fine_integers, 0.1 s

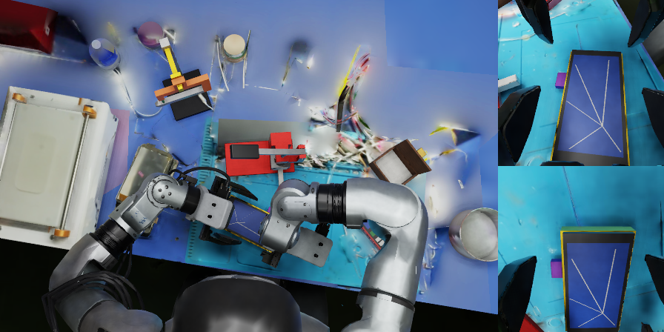R 149 -54 52, -3 -9 -100, -91 41 -1, 81. L 170 13 58, -26 -84 -48, -94 33 -6, 80. Camera 159 8 873, 14 0 -99, 4 -100 1
14879,-5400,5222,16674,-25707,955,8096,17016,1324,5826,12284,-17907,7970,7997

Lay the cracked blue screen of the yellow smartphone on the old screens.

14414,-5394,5213,16754,-25514,899,8158,17431,1415,5726,12278,-18001,7570,8020
